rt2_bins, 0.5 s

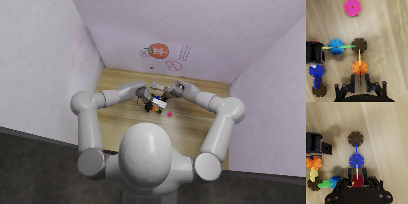R 467 -67 31, 13 33 -93, 94 -35 0, 22. L 400 12 29, -8 -23 -97, -94 35 -1, 22. Camera 18 -10 1261, 32 1 -95, 3 -100 0

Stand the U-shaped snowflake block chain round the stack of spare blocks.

0 121 111 156 128 128 128 176 134 143 157 127 129 128 175
